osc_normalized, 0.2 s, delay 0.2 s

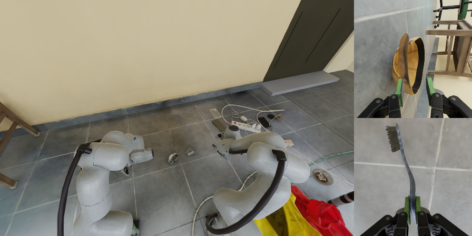R 481 -437 67, 0 0 -100, 35 -94 0, 11. L 414 457 113, -8 95 -29, -3 29 96, 42. Camera -123 -32 1154, 70 -3 -72, -5 -100 -1

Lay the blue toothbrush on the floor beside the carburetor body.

[0.075, 0.108, 0.001, 0.000, 0.000, 0.000, 1.00, 0.000, 0.000, 0.000, 0.000, 0.000, 0.000, 0.04]
